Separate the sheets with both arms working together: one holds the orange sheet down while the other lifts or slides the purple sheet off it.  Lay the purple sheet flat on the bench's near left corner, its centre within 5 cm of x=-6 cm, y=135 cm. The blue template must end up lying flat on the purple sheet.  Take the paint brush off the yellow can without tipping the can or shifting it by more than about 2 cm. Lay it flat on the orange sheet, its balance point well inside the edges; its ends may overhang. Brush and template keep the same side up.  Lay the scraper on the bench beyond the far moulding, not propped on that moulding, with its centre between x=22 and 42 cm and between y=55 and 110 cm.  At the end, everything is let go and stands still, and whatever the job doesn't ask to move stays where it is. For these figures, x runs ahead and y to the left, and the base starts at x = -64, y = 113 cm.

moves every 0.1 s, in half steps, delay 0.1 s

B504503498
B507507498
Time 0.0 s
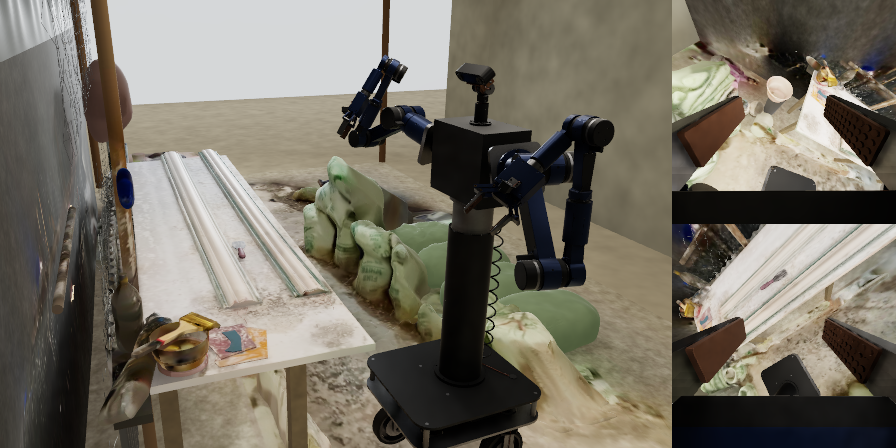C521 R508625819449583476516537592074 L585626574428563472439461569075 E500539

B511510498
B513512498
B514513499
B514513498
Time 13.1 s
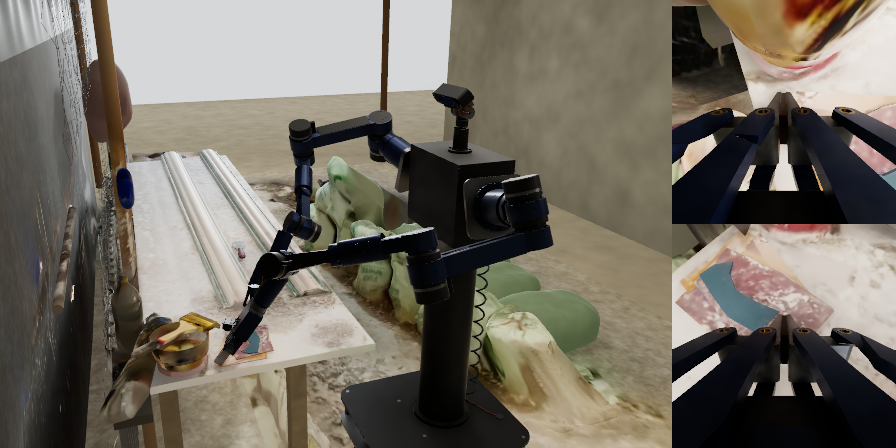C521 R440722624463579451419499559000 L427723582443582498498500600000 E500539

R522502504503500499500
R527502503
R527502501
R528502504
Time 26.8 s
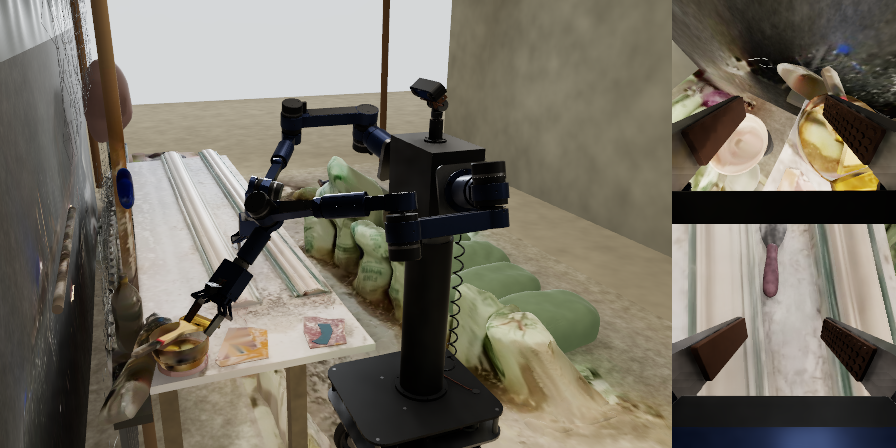C521 R426711744487586549597500526072 L417690564446567448427494568074 E500539

B499481500
B499481500
B499481500
B499481500
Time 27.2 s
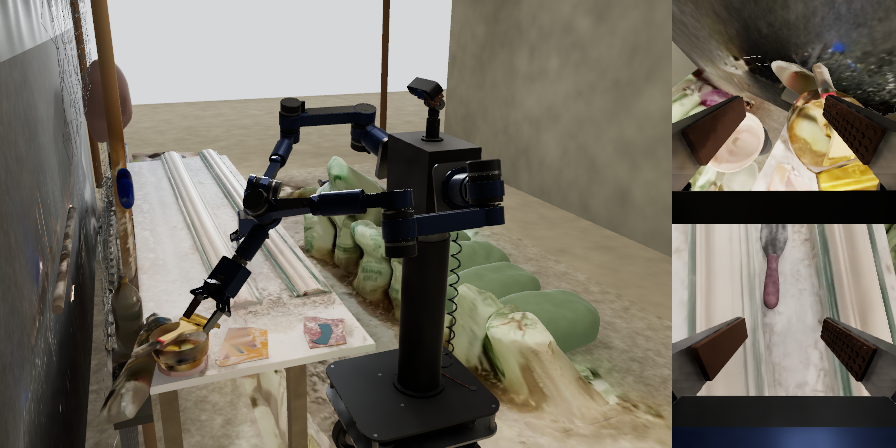C521 R425711748487586549597500526072 L415690569446567448427494568074 E500539

B499481500
B499481500
B499481500
B498481500
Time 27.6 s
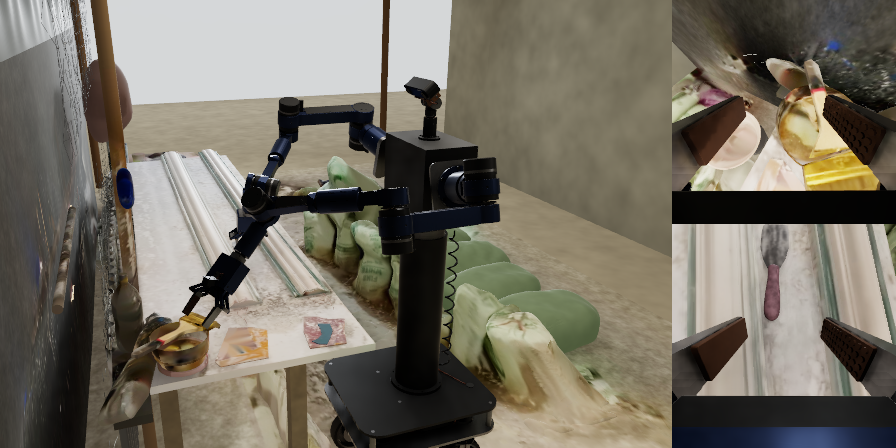C521 R423711753487586549597500526072 L414690574446567448427494568074 E500539

B498481500
B499481500
B499481500
B499481500
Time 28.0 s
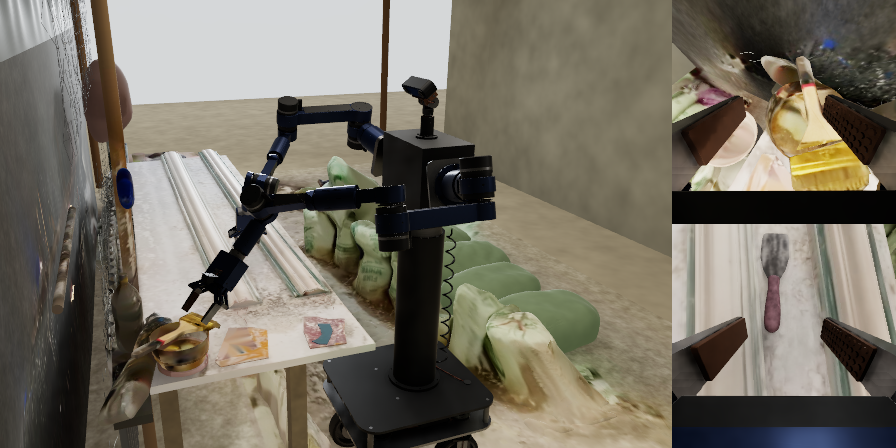C521 R422711758487586549597500526072 L412690578446567448427494568074 E500539

B499480500
B499481500
B499480500
B499481500
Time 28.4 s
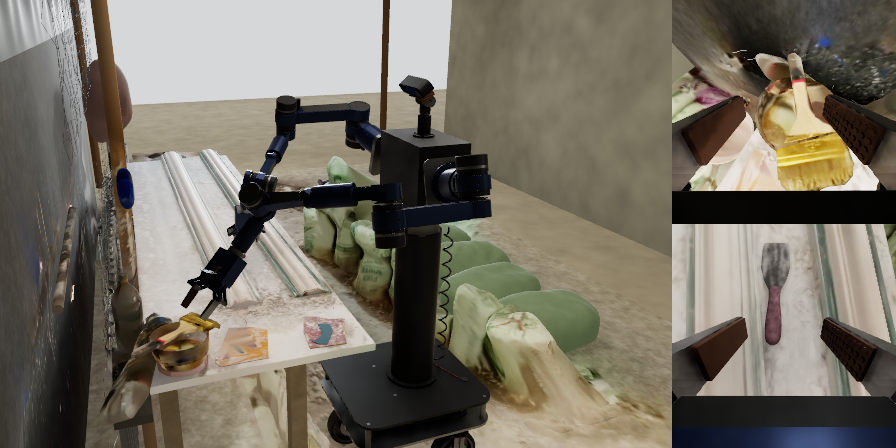C521 R420711762487586549597500526072 L410690583446567448427494568074 E500539

B499481500
B499481500
B499481500
B499486500
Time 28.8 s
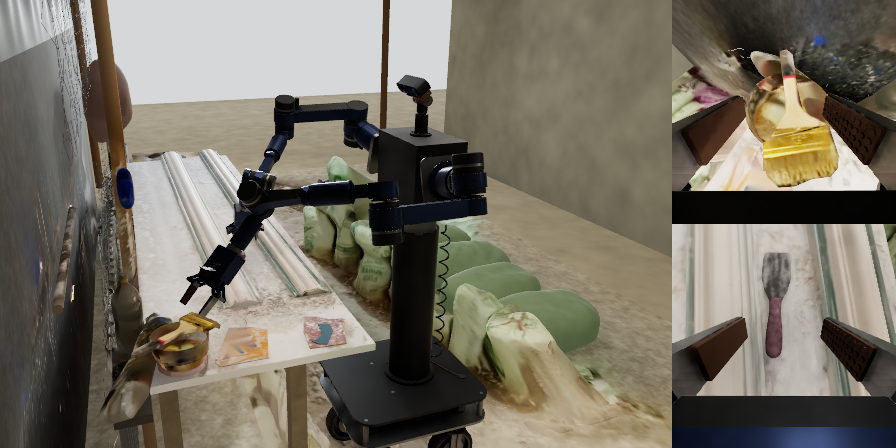C521 R418711767487586549597500526072 L409690588446567448427494568074 E500539

B499490500
B499495500
hold
hold
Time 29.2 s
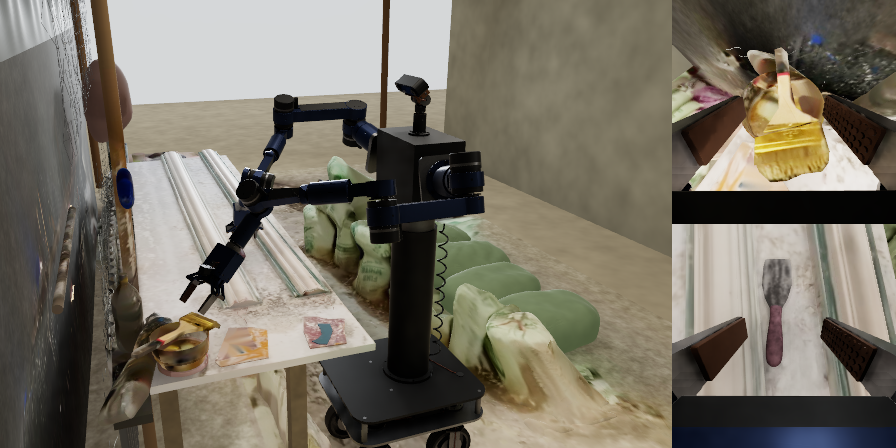C521 R418711769487586549597500526072 L408690590446567448427494568074 E500539

hold
R497504503500500500495 L497506497
R495508509500500500495 L494512492500498500500
R491516518500500500477 L486522486499496502485
R488524523500502500479 L477532481499496502485
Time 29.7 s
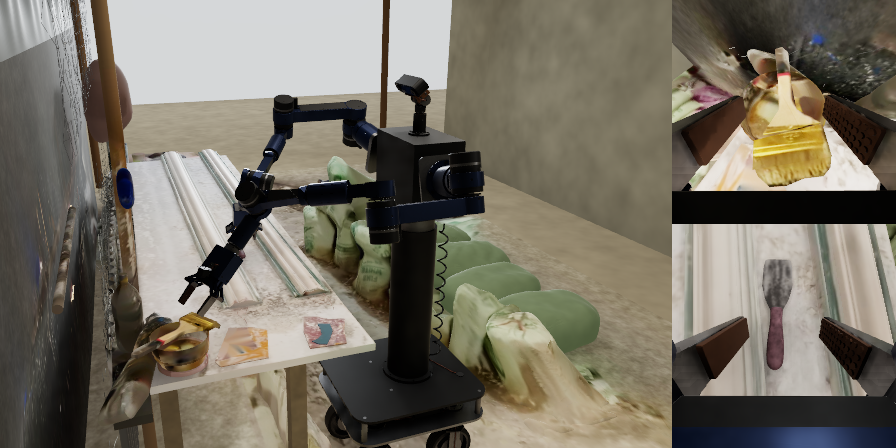C521 R416713771487586549597500525063 L406692588447566448426493567071 E500539

R490528522500502500478 L478534477500498500480
R494528517500502500491 L479532480500498500491
R497526509500502500495 L483528483500498500495
R501524504 L486524486
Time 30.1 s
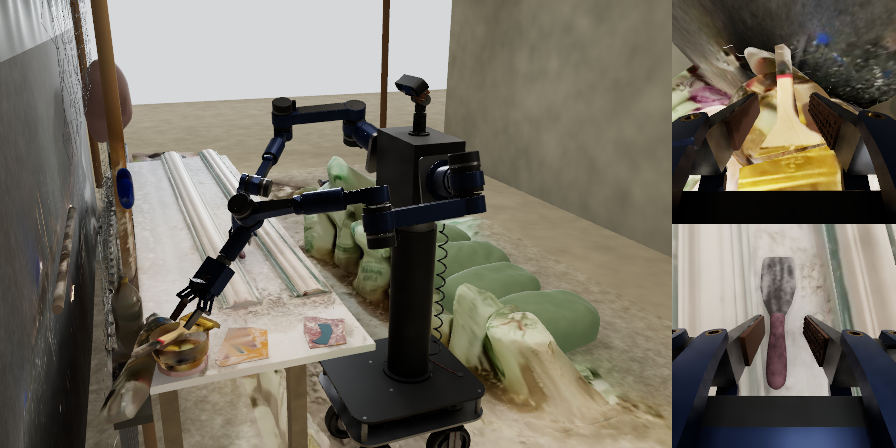C521 R415719775488586549597501524040 L401698583447566447425493566050 E500539

R501520503 L488520487
R499520502 L488520487
R500516500 L491514490
R500510500 L495510496
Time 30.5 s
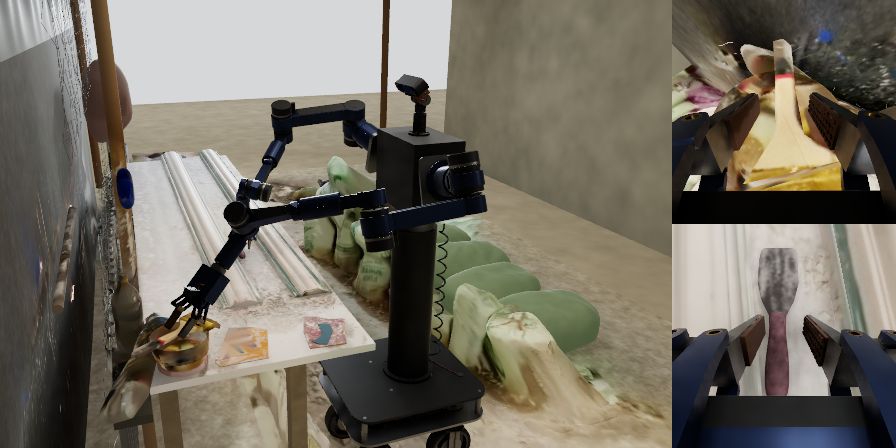C521 R415723775488586549597501524040 L399702580447566447425493565050 E500539

R500504500501500498460 L498504499500500500460
R500502500501500498460 L500502500500500500460
R500500500500500500472 L500500500500500500463
R502500501500500500478 L500500500500500500474
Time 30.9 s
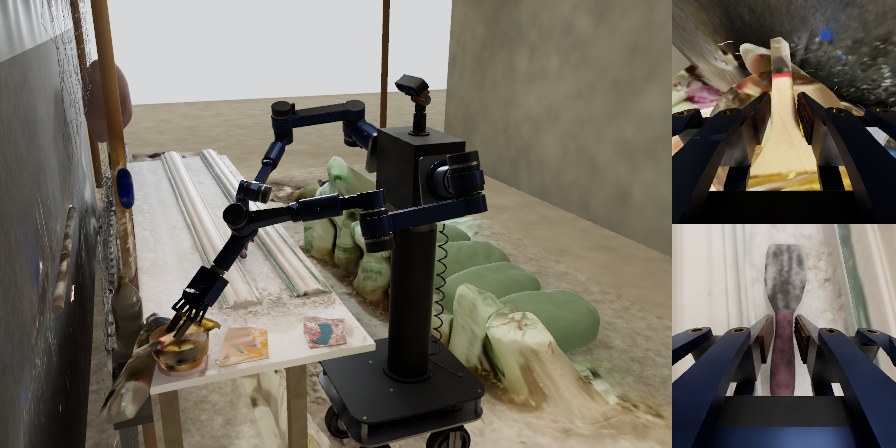C521 R414723775488586549597500523022 L399702580447566447425493565027 E500539

R500500500500498500478 L500502500500500500474
R500500500500498500478 L500502500500500500474
hold
hold
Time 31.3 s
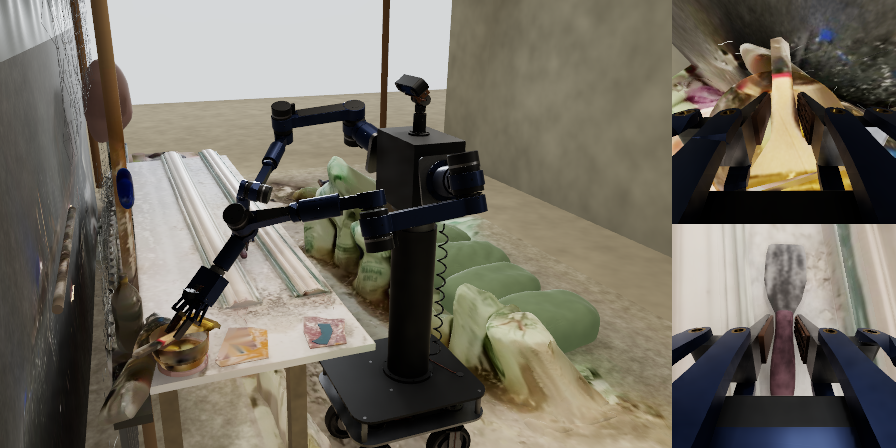C521 R415723775488586549597500524022 L399702580447566447425493565027 E500539

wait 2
R500492500 L500494500
R498482499 L500486500
R498462499 L501470503
R498444499 L502458501
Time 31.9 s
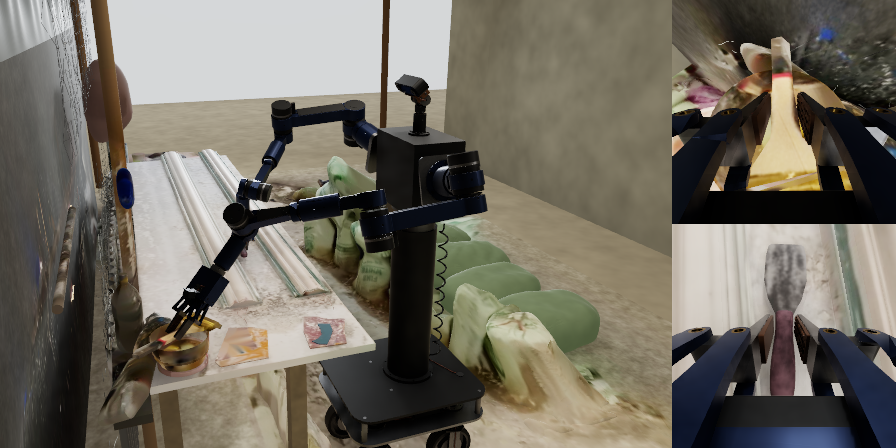C521 R415719775488587549597500524022 L399701581448567447425493566027 E500539

R468442489499482502490 L526460509500488500490
R440446477499464502490 L554470521500478500490
R423472471500452500490 L567484532500476500490
R410494466500442500490 L580498532500470500490
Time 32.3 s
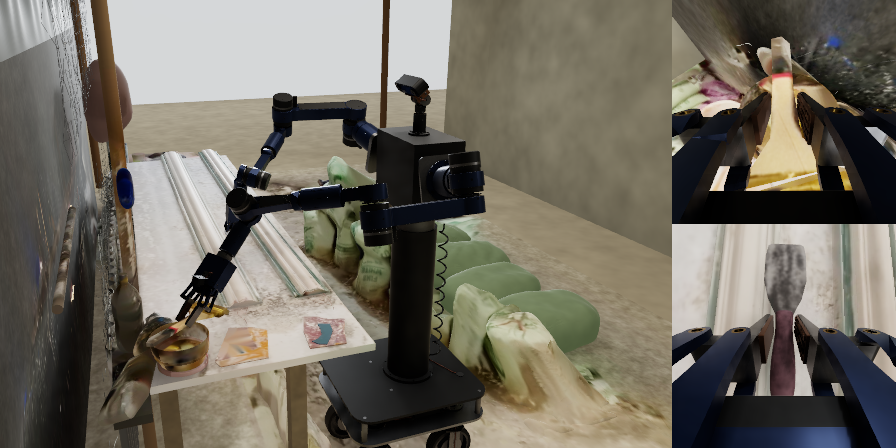C521 R404708770476586544587499549022 L410694584457567440416493553027 E500539

R408500467499442502490 L581502535500470500490
R410502468499444502490 L580502537500470500490
R410502468500444500490 L579508534500472500490
R408502467500442500490 L575516533500472500490
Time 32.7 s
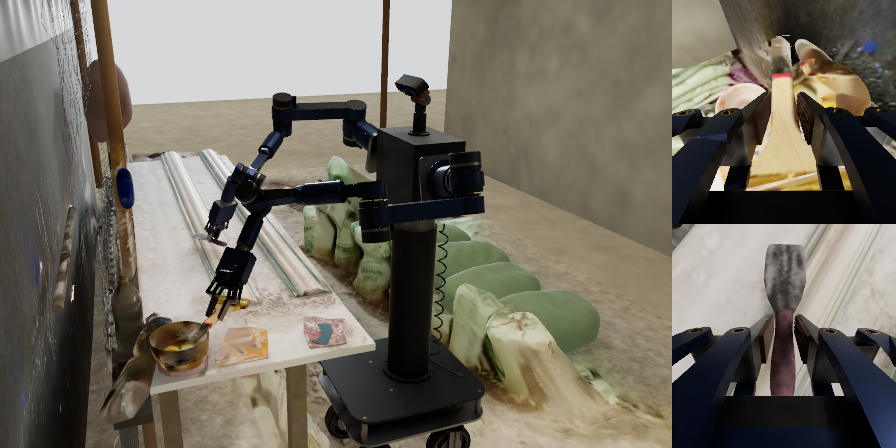C521 R383709762459587528556500583022 L429695591472567431405493531027 E500539

R408502467500442500490 L556540526500478500490
R408502472500444500490 L539562520501486498490
R409508470499444502490 L522572510499494497490
R411514471499444502490 L505574504
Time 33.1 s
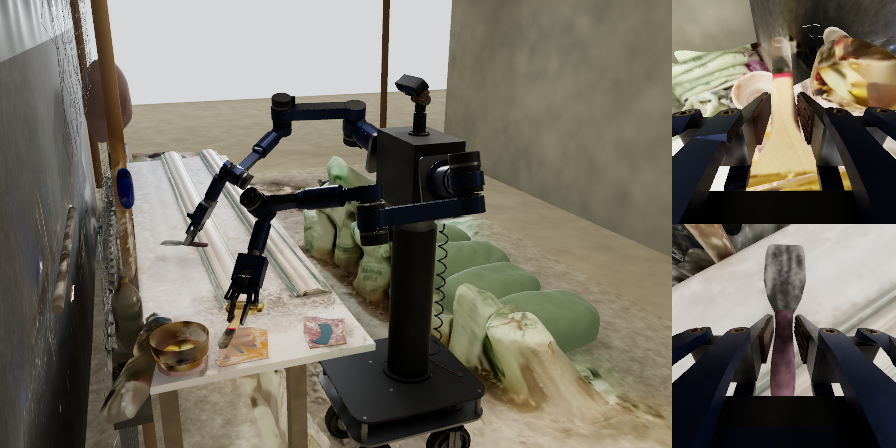C521 R363709754450586506512499599022 L437705595481566428402493520026 E500539

R443542482500464500490 L502576501
R471568492500484500490 L502576501
R491560495501492498490 L501554503
R503540499 L504534501
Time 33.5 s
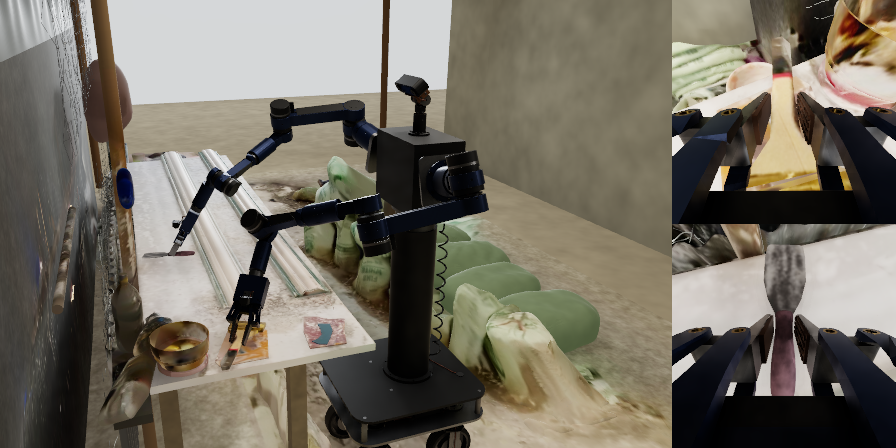C521 R354721753450587498494499600022 L438721595482567428402494520026 E500539

R502522501 L502520501
R500512500 L500510500
R500504500
hold
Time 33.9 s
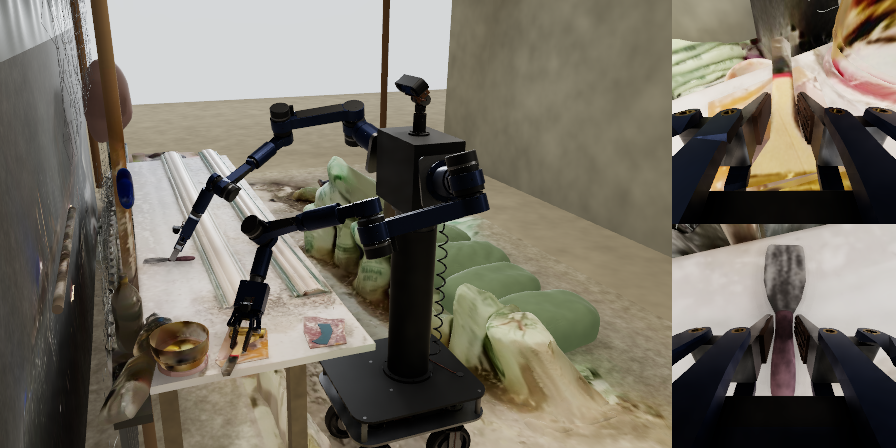C521 R354723752450587497494499600022 L438722596481566428402493520026 E500539

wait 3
R501502498500500500523 L500500500500500500524
R500502500500500500523 L500500500502500501524
R500500500500500500520 L500500500500500500520
R500500500500500500506 L500500500500500500505
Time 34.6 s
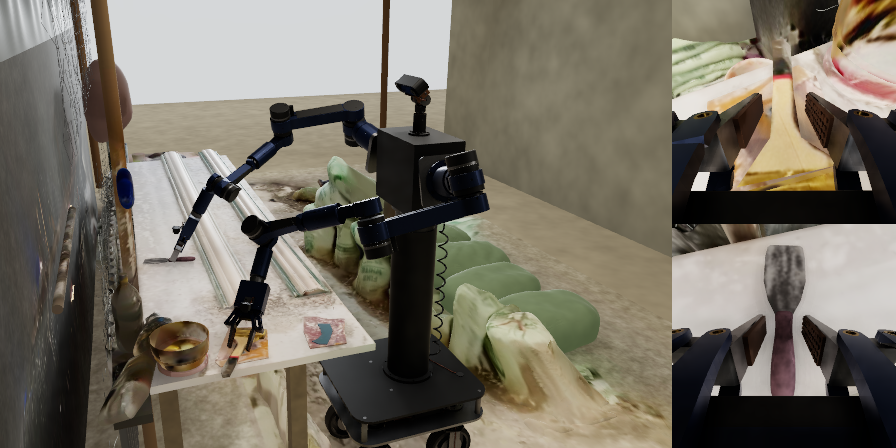C521 R354723752450587497493499600042 L437722595481567428402493520048 E500539

hold
hold
hold
R504494501 L502496505
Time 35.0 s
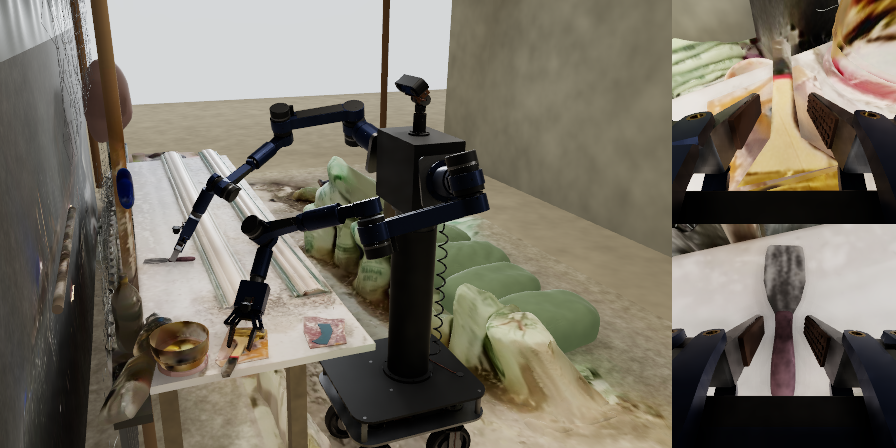C521 R354723752450587497493499600042 L437722596481567428402493520048 E500539

R508486501 L504490512
R516470502 L506478525
R523458502 L508466537
R526440505 L513448541
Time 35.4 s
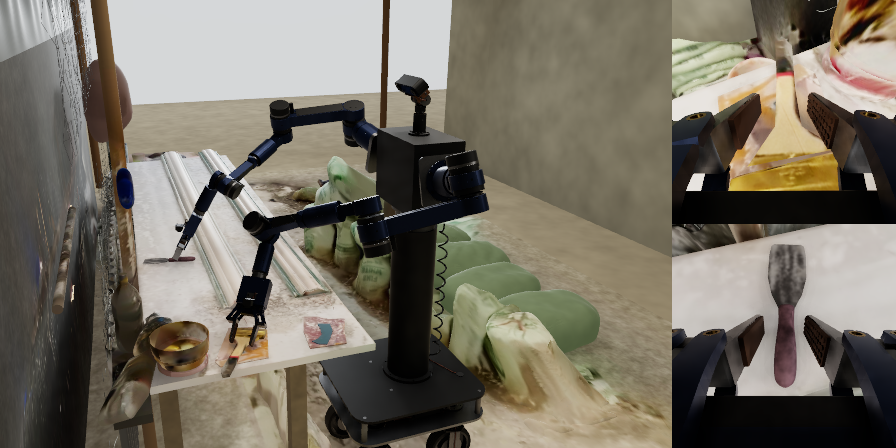C521 R358718752450587497493499600042 L440718601481567428402494520048 E500539

R530428506 L518434540
R527414507 L519418530
R528408510 L524408523
R519430507 L516430514
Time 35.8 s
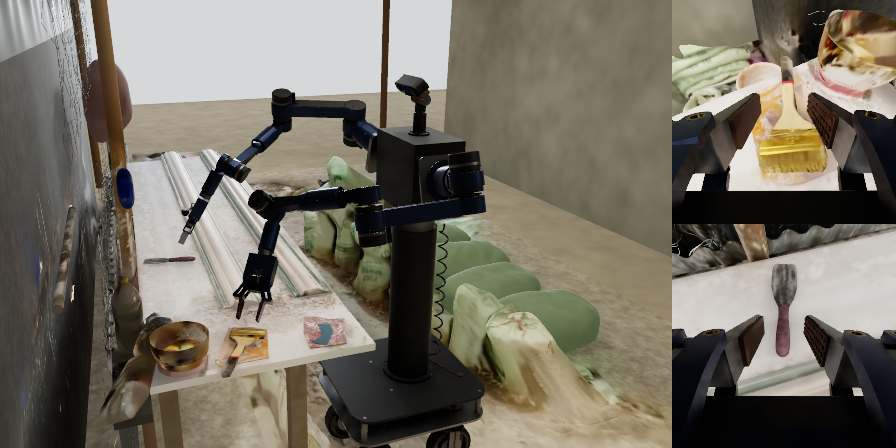C521 R365700753450587497493499600042 L445701608481567428402494520048 E500539

R509456503 L507458509
R506480502 L505480504
R500494500 L500496500
hold
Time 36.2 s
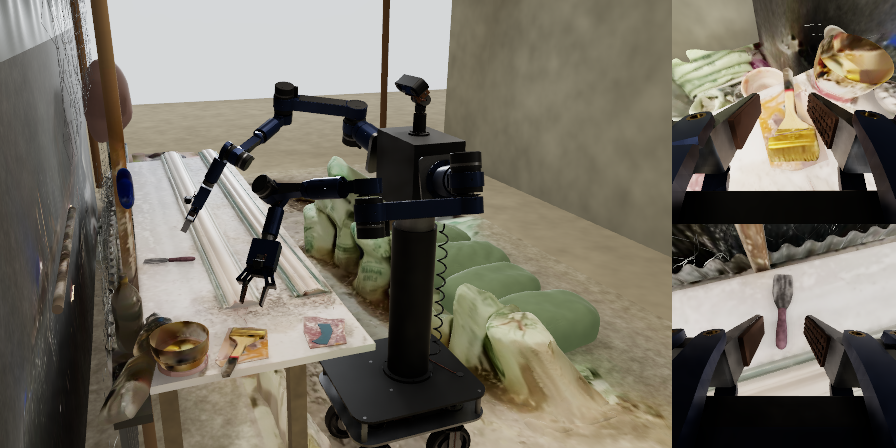C521 R366695754450586497493499600042 L446696609481567428402494520048 E500539

hold
hold
hold
hold
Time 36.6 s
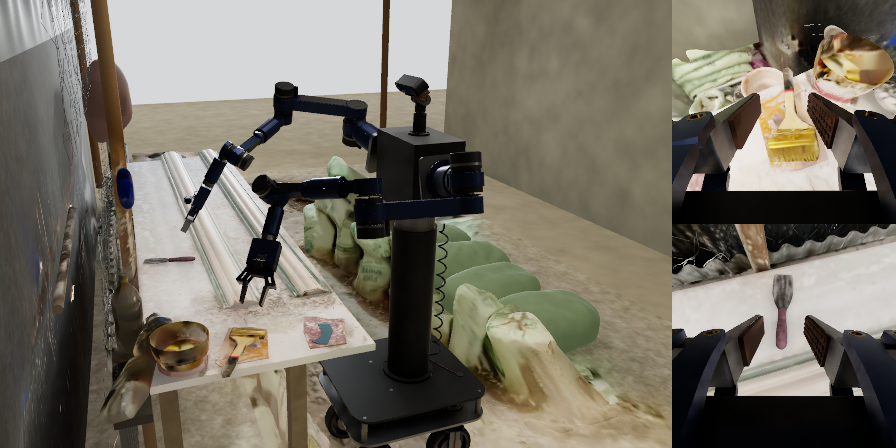C521 R366695754450586497493499600042 L446696609481567428402494520048 E500539

hold
hold
hold
hold
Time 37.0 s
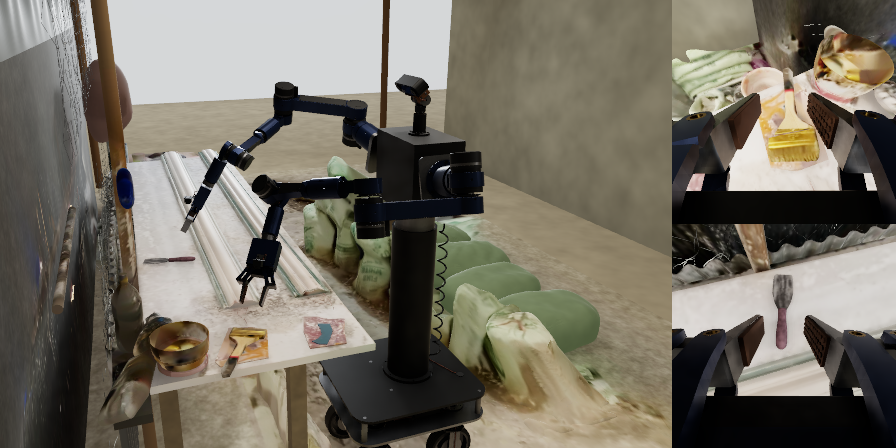C521 R366695754450586497493499600042 L446696609481567428402494520048 E500539

hold
hold
hold
hold
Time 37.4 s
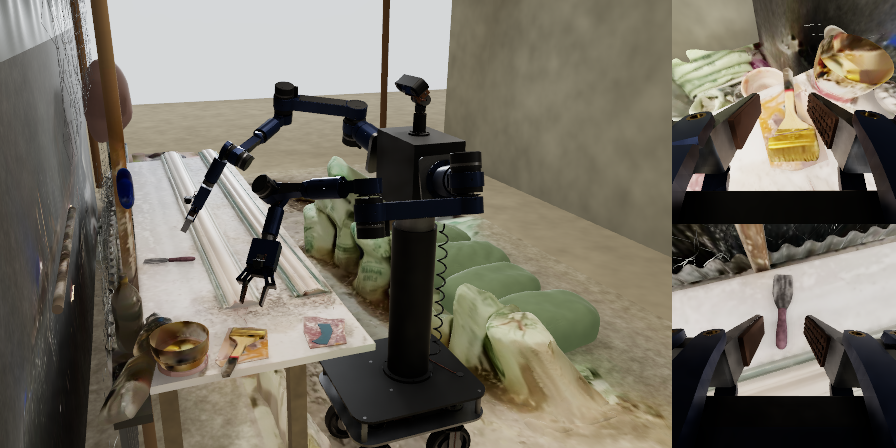C521 R366695754450586497493499600042 L446696609481567428402494520048 E500539

done
